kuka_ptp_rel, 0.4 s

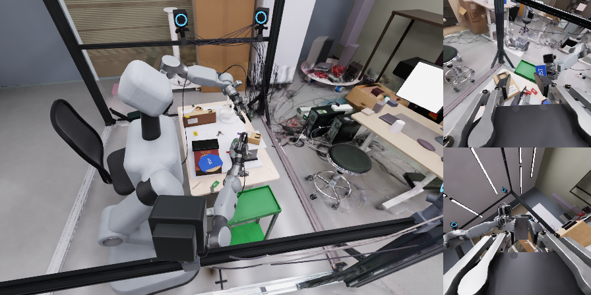R joints -30 68 -41 86 95 28 -35, 473 181 281, 43 74 52, 77 0 -64, 29. L joints -76 -24 124 -84 -89 12 62, 514 267 310, 26 -80 -55, -86 -45 25, 49. Camera 126 -650 1070, 17 68 -71, 97 -23 1

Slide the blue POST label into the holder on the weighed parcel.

R: PTP_REL {A1 9.75, A2 10.13, A3 2.21, A4 -23.27, A5 1.99, A6 -8.83, A7 -29.29}
R: GRIP(0.0)
L: PTP_REL {A1 3.99, A2 1.73, A3 -0.96, A4 1.35, A5 -2.65, A6 -5.34, A7 6.61}
L: GRIP(46.2)
